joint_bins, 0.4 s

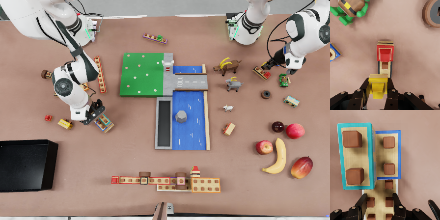R joints 9 23 8 -127 -6 150 -23, 521 -359 31, 0 0 -100, 71 -71 0, 46. L joints 7 -15 10 -169 -5 139 -22, 250 588 71, -21 -17 -96, 69 -73 -3, 31. Camera 855 34 1047, -33 -1 -94, 0 100 -2

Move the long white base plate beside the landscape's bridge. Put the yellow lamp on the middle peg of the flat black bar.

128 128 128 128 128 128 128 16 127 127 128 127 128 129 128 0
